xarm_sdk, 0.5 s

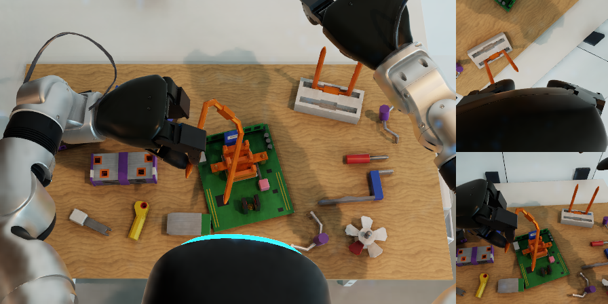R 423 -87 252, 39 26 -89, 46 78 43, 38, tips -31 60 136, -31 105 128, -56 40 57. L 271 75 174, -15 -63 -76, -8 -76 64, 7, tips -1 76 128, 3 89 130, 43 42 57. Camera 0 0 859, 38 4 -92, 9 -100 -1
right.set_servo_cartesian([422.7, -87.2, 251.7, 154.3, 10.8, 144.6])
right.set_gripper_position(340)
right.move_thumb(-30.9, 60.3, 136.1)
right.move_index(-30.7, 104.8, 127.6)
right.move_middle(-56.3, 40.4, 56.8)
left.set_servo_cartesian([270.8, 75.5, 173.7, 140.0, 3.8, -9.2])
left.set_gripper_position(60)
left.move_thumb(-1.3, 76.1, 128.3)
left.move_index(2.5, 88.8, 130.4)
left.move_middle(43.5, 42.1, 57.1)

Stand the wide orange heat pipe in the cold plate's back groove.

right.set_servo_cartesian([422.7, -87.5, 251.6, 154.3, 10.9, 144.6])
right.set_gripper_position(400)
right.move_thumb(-30.9, 61.0, 136.0)
right.move_index(-30.5, 104.0, 127.5)
left.set_servo_cartesian([280.4, 71.7, 175.2, 128.0, 19.7, 1.2])
left.set_gripper_position(0)
left.move_index(2.6, 88.9, 130.4)
